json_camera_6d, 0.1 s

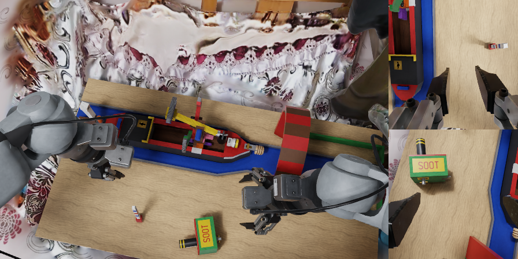R 102 159 988, -46 21 86, -2 -97 23, 88. L -159 86 1007, 25 32 91, -12 95 -30, 29. Camera 1290, 0 -40 -92
{"right": {"position": [0.102, 0.159, 0.988], "rotation": [-0.886, -0.089, -0.456, -0.019, -0.974, 0.226], "gripper": 0.088}, "left": {"position": [-0.159, 0.086, 1.007], "rotation": [0.962, 0.032, -0.273, -0.116, 0.947, -0.299], "gripper": 0.029}}

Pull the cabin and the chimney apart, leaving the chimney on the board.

{"right": {"position": [0.082, 0.183, 1.004], "rotation": [-0.910, -0.063, -0.410, -0.053, -0.962, 0.267], "gripper": 0.089}, "left": {"position": [-0.146, 0.113, 0.998], "rotation": [0.936, -0.031, -0.351, -0.080, 0.952, -0.297], "gripper": 0.029}}
